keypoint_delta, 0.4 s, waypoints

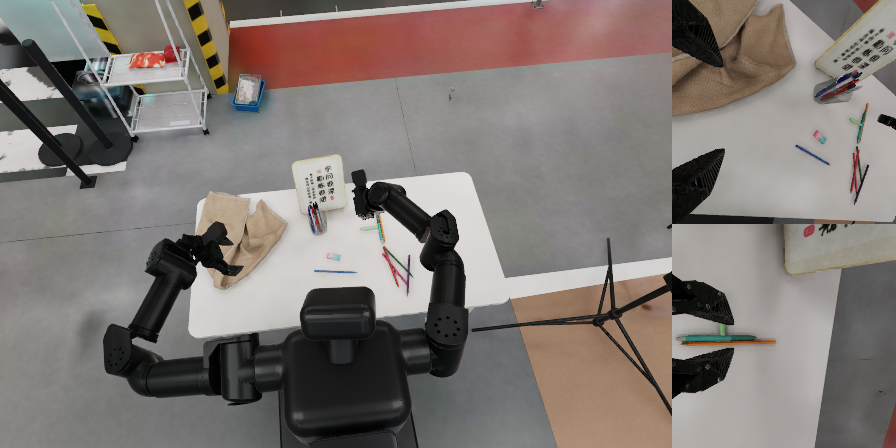R 114 1340 778, 21 91 36, 96 -26 10, 31. L -364 1269 566, 50 82 28, 47 0 -88, 95. Camera 1437, -2 88 48, 100 2 0

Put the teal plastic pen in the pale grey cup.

R503512502514497501487504499 L500500500
